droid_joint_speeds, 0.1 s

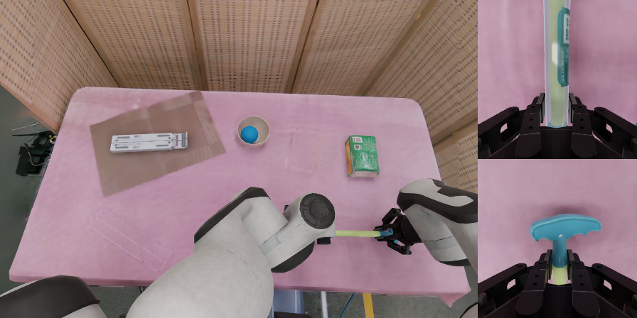R joints -6 13 -25 -144 31 141 -18, 359 -446 47, -3 28 -96, -100 -8 0, 17. L joints -54 18 4 -133 -2 151 -7, 338 -149 66, 1 0 -100, -100 -7 -1, 27. Camera 226 -7 869, 39 2 -92, 8 -100 1

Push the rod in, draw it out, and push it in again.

[0.06, -0.09, 0.07, -0.12, 0.01, 0.07, 0.11, 1.00, 0.00, -0.01, 0.00, 0.00, 0.00, -0.01, 0.00, 1.00]
